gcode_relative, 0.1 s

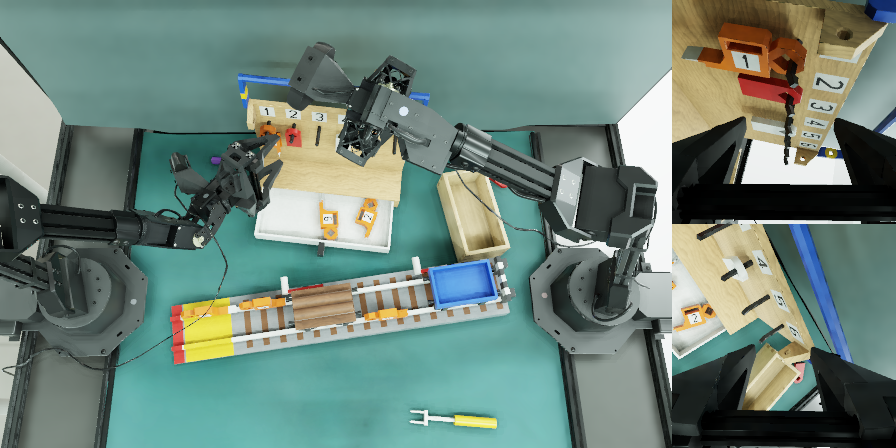R 230 -46 315, 47 -6 -88, 75 -49 43, 41. L 231 117 193, 78 -60 -15, 20 1 98, 66. Camera -198 26 1035, 33 -2 -94, -1 -100 1

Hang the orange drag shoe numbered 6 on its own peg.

T1 G91 G1 X-3.4 Y2.9 Z-10.3 A1.3 B0.1 C-2.4 S41.5
T2 G91 G1 X-0.2 Y2.0 Z16.2 A-2.1 B-0.5 C0.0 S67.1
